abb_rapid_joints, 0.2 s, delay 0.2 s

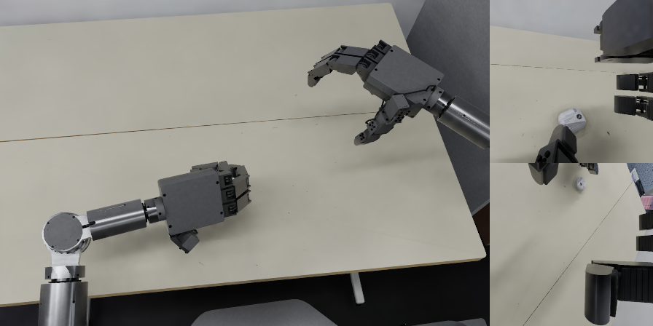R joints -66 48 -135 111 147 2 84, 510 -215 231, 0 42 -91, -96 -24 -11, 122, tips -61 -30 152, -103 -170 146, -76 -186 143, -6 -90 64. L joints -94 -90 -86 99 -76 -77 -58, 425 78 109, 53 15 -83, 49 -86 16, 68, tips -58 73 135, -70 148 128, -49 175 130, -11 105 32. Camera 58 47 887, 48 -6 -88, -12 -99 0
T_ROB_R: MoveAbsJ [-66.1,47.7,-134.7,110.7,146.7,1.6,83.9], vmax, fine, tool0;
T_ROB_R: g_MoveTo 121.6;
T_ROB_R: Set_thumb [-60.6,-29.6,151.7];
T_ROB_R: Set_index [-103.0,-169.8,145.8];
T_ROB_R: Set_middle [-75.9,-186.2,142.9];
T_ROB_R: Set_ring [-5.6,-90.2,64.2];
T_ROB_L: MoveAbsJ [-94.5,-90.3,-85.9,99.4,-76.0,-76.7,-58.3], vmax, fine, tool0;
T_ROB_L: g_MoveTo 68.4;
T_ROB_L: Set_thumb [-57.7,73.0,135.4];
T_ROB_L: Set_index [-70.2,147.8,128.3];
T_ROB_L: Set_middle [-48.7,174.9,130.0];
T_ROB_L: Set_ring [-11.1,104.9,32.4];

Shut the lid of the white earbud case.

Stop;
